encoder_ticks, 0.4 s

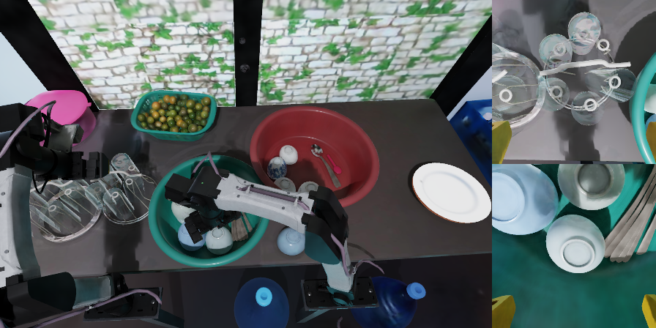R joints 66 112 103 -78 3 37, 167 37 144, 7 3 -100, 48 -87 1, 88. L joints 14 76 96 -84 6 11, 270 357 301, 45 0 -89, 2 -100 1, 94. Camera -125 -46 865, 57 -1 -82, -4 -100 -1
2795,3326,3222,1162,2087,2466,88,2204,2914,3146,1091,2121,2173,94

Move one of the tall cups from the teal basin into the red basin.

2793,3329,3105,1285,2086,2464,87,2204,2914,3146,1091,2121,2173,94
